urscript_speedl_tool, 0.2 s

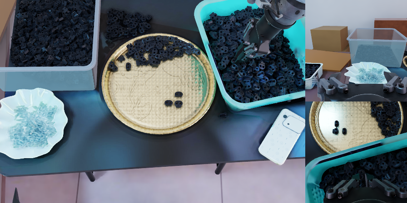R 208 811 497, -30 96 -1, 2 2 100, 13. L -318 771 160, -12 25 96, 99 -2 13, 90. Camera 915, 0 90 43, 100 0 0

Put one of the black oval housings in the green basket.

speedl(in_tool([-0.022, 0.004, 0.064, 0.00, 0.00, 0.02]), a=5) # right
rq_move(177) # right
speedl(in_tool([0.000, 0.000, 0.000, 0.00, 0.00, 0.00]), a=5) # left
rq_move(0) # left
